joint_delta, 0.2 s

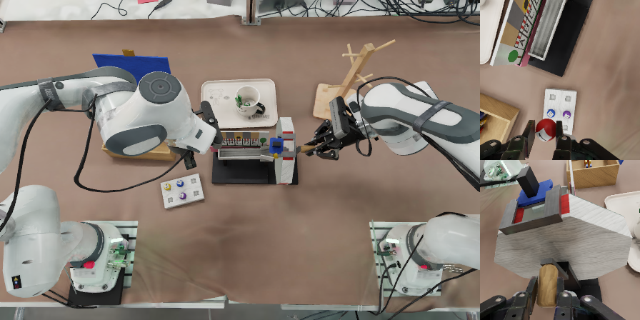R joints 0 -22 36 -157 79 129 -109, 282 -181 205, -12 67 -73, 98 -1 -17, 23. L joints -77 -23 20 -142 8 119 6, 233 187 271, 0 3 -100, -93 -36 -1, 25. Camera -43 27 1046, 32 1 -95, 0 -100 -1

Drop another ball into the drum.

R503488499496500495508477 L482594495616479456508475
